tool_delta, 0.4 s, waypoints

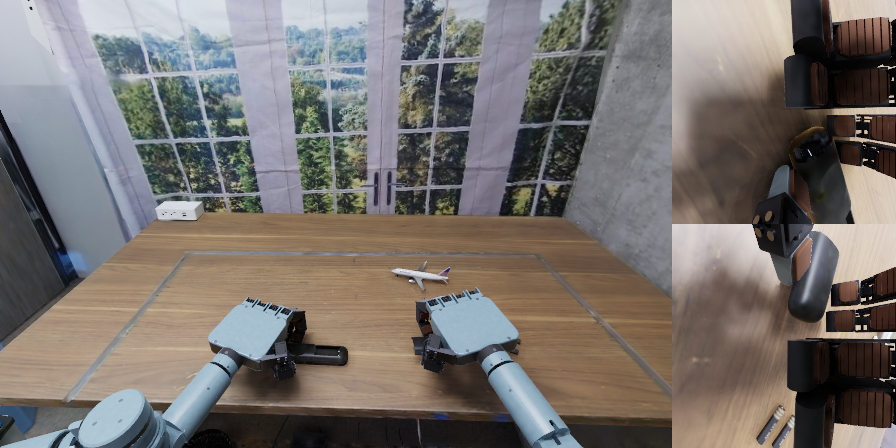R 185 489 431, 0 99 15, -20 15 -97, 34, tips -70 -76 105, -80 -125 116, -55 -130 112, -14 -82 62, 5 -92 53. L -93 518 434, 12 99 8, 2 -8 100, 38, tips -71 78 104, -80 133 114, -53 135 111, -12 82 61, 8 92 52. Base. Camera 526, 0 47 88, 100 0 0

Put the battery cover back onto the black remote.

R344532499501500501496t500500500i500500500m500500500 L500500500500500500466t499500500i500500500m500500500r500500500l500500500 B500500500
